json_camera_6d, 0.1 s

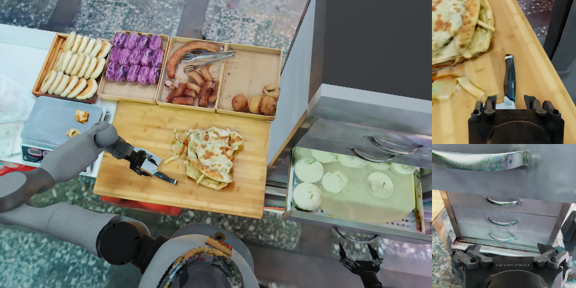R 517 372 1023, 3 -57 82, 100 2 -2, 102. L -280 119 1222, 48 50 72, -43 85 -31, 52. Camera 1254, 0 -34 -94
{"right": {"position": [0.517, 0.372, 1.023], "rotation": [0.005, -0.819, -0.574, 1.000, 0.020, -0.021], "gripper": 0.102}, "left": {"position": [-0.280, 0.119, 1.222], "rotation": [0.765, 0.164, -0.622, -0.430, 0.850, -0.305], "gripper": 0.052}}

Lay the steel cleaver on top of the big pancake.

{"right": {"position": [0.517, 0.372, 1.023], "rotation": [0.005, -0.819, -0.574, 1.000, 0.020, -0.021], "gripper": 0.102}, "left": {"position": [-0.277, 0.123, 1.226], "rotation": [0.761, 0.171, -0.625, -0.439, 0.846, -0.302], "gripper": 0.052}}
